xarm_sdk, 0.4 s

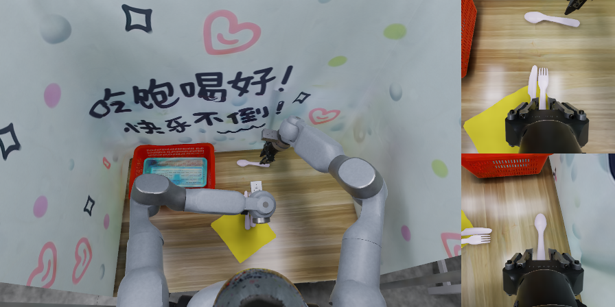R 629 -59 64, 6 31 -95, 100 -4 5, 34. L 421 -30 27, 29 3 -96, 13 -99 0, 19. Camera 29 36 1257, 46 3 -89, 6 -100 0
right.set_servo_cartesian([629.3, -59.1, 64.1, 177.0, -18.3, 88.8])
right.set_gripper_position(280)
left.set_servo_cartesian([420.8, -29.8, 27.0, 179.8, -16.8, 7.3])
left.set_gripper_position(161)

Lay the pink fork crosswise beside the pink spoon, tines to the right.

right.set_servo_cartesian([624.7, -107.0, 89.8, 176.8, -18.3, 88.7])
right.set_gripper_position(287)
left.set_servo_cartesian([425.8, -29.5, 21.1, 180.1, -17.3, 7.0])
left.set_gripper_position(158)
